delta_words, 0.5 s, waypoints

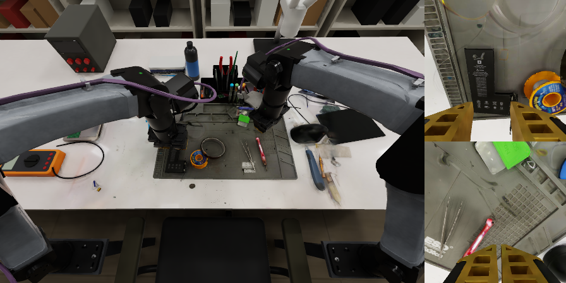R 157 476 297, 3 100 -1, 77 -2 64, 0. L -122 474 233, 1 100 2, 100 -1 -8, 30. Camera 542, -1 89 46, 100 1 0

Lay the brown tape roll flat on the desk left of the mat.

R right 7 up 26 away 4 tipaway 4 ccw 27 tipright 3 L right 20 up 19 away 8 tipaway 1 cw 12
